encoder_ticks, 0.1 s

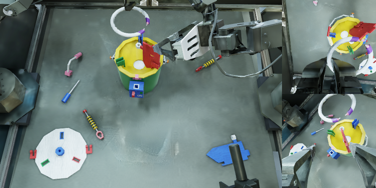R joints 11 -17 23 -48 46 87, 28 -41 302, 38 73 -56, 70 -63 -34, 63. L joints 22 23 -40 0 108 14, 168 56 279, 0 3 -100, -99 -13 0, 9. Camera -374 3 836, 44 2 -90, 3 -100 -1
2177,1859,2307,1501,2566,3038,63,2298,2314,1590,2046,3277,2205,9

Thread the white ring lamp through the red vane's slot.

2187,1907,2221,1557,2643,3020,63,2272,2333,1561,2039,3271,2242,0
